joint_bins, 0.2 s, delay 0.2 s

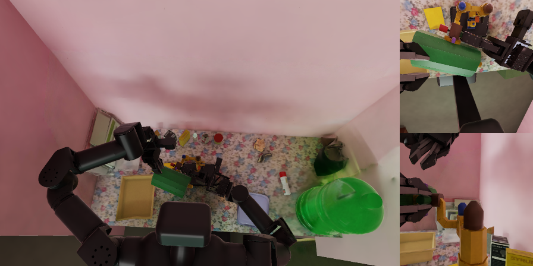R joints -7 -34 40 -103 -114 29 8, 364 47 239, 34 94 -1, 3 -2 -100, 17. L joints -96 53 -95 -118 43 60 -78, 333 155 347, -44 -28 -85, -89 9 44, 23. Camera 65 -43 1399, 40 2 -92, 6 -100 1

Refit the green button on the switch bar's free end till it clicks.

139 140 128 122 140 104 121 0 128 128 128 128 128 128 128 55
